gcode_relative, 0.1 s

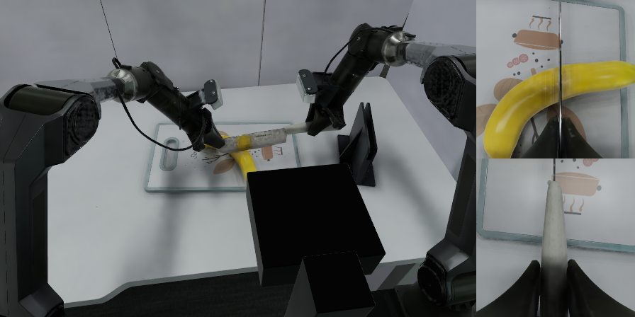R 391 -194 102, -3 36 -93, 100 2 -2, 18. L 388 19 80, -4 -61 -79, -100 -1 6, 2. Camera -164 37 659, 65 -7 -76, -11 -99 0

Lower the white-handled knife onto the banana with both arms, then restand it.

T1 G91 G1 X-0.2 Y0.1 Z1.9 A0.0 B0.0 C0.0 S0.0
T2 G91 G1 X0.2 Y-0.3 Z2.1 A0.0 B0.0 C0.0 S0.0
